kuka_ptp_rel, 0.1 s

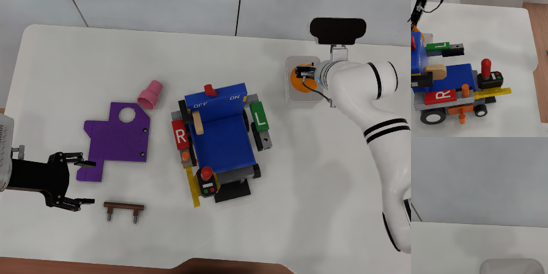R joints 60 108 -87 -36 -155 -57 194, 575 -213 109, 50 0 -87, 2 -100 0, 37. L joints -18 -82 71 81 87 108 -104, 285 231 240, 5 -68 -73, -100 -7 0, 61. Camera 160 18 920, 30 1 -95, 2 -100 0

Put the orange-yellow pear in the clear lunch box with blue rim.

R: PTP_REL {A1 -0.18, A2 0.14, A3 -0.09, A4 0.23, A5 0.01, A6 0.43, A7 -0.07}
R: GRIP(31.7)
